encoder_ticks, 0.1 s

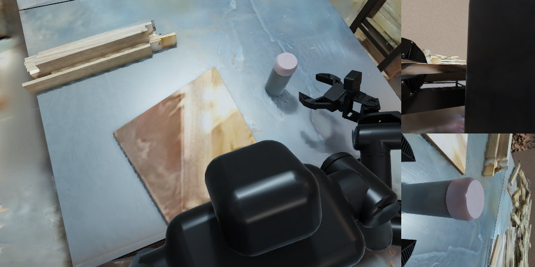R joints 27 -19 -44 -128 -17 37 53, 379 -424 147, 84 36 -41, 39 -92 0, 94. L joints 72 26 -3 -110 -96 -8 57, 62 149 21, 82 -57 -3, -4 0 -100, 14. Camera 31 108 1033, 33 -13 -94, -37 -93 0
2356,1829,1551,590,1858,2471,2657,94,2869,2341,2010,796,952,1961,2694,14

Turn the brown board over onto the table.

2356,1829,1551,590,1858,2471,2657,94,2942,2366,2043,700,984,1949,2646,0
